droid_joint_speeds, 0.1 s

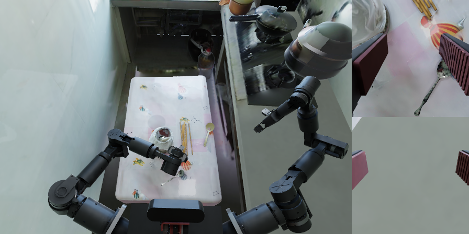R joints -50 28 120 -113 89 142 12, 443 -433 405, 25 -1 -97, 61 -77 17, 86. L joints 6 94 -20 -91 -57 103 -80, 365 0 160, 35 0 -94, -48 -86 -18, 57. Camera -117 -5 1370, 53 2 -85, 3 -100 0

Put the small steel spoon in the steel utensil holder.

[0.00, 0.00, 0.00, 0.00, 0.00, 0.00, 0.00, 0.00, -0.09, 0.30, -0.06, 1.07, -0.68, -0.34, 1.50, 0.34]
